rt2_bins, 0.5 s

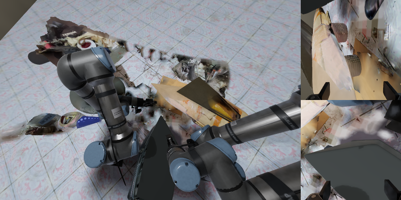R 75 -71 365, 20 1 -98, -89 -43 -18, 88. L 404 68 130, 12 -91 -41, -1 41 -91, 88. Camera 84 5 1017, 37 11 -92, 12 -99 -7

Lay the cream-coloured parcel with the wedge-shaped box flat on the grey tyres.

0 147 115 130 128 134 132 0 132 129 129 126 127 136 0
